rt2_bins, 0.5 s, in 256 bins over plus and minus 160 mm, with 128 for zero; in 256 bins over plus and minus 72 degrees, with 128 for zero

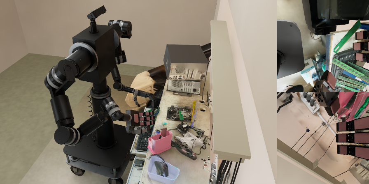R 536 -298 224, 63 -4 -77, 22 97 12, 43, tips -24 93 159, -32 134 162, -35 156 139, -33 175 112. L 306 204 -55, 36 -93 5, -79 -28 55, 97, tips -29 -95 161, 18 -195 197, 9 -221 173, 12 -240 142. Camera 864 -1477 1323, -28 78 -56, 94 34 0

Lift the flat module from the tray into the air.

0 128 128 128 128 128 128 164 128 128 128 128 128 128 128 128 128 128 128 128 119 121 129 129 131 139 54 128 128 128 128 128 128 128 128 128 129 128 128
